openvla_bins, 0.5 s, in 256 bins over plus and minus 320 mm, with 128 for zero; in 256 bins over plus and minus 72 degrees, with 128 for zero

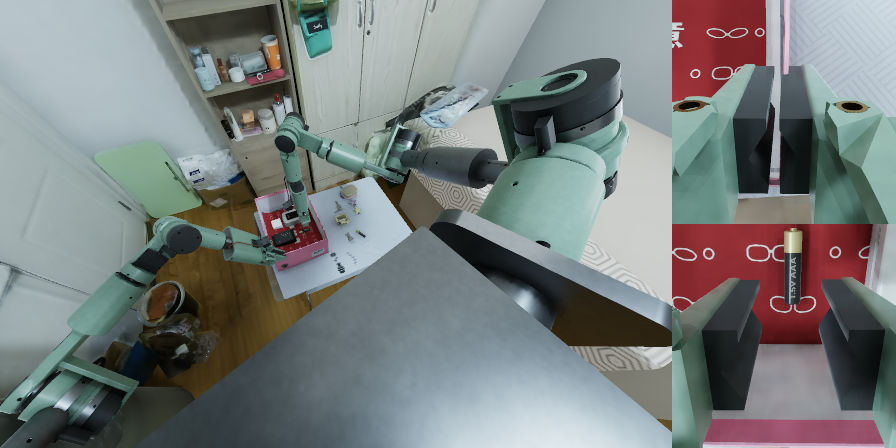R -121 -17 845, 1 57 82, -40 -75 53, 23. L -185 104 760, 53 28 80, 39 76 -52, 3. Base. Head -38 55. Camera 787, 0 -57 -82

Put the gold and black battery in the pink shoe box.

152 116 111 128 144 154 84 128 128 128 128 128 128 0 128 128 128 128 128
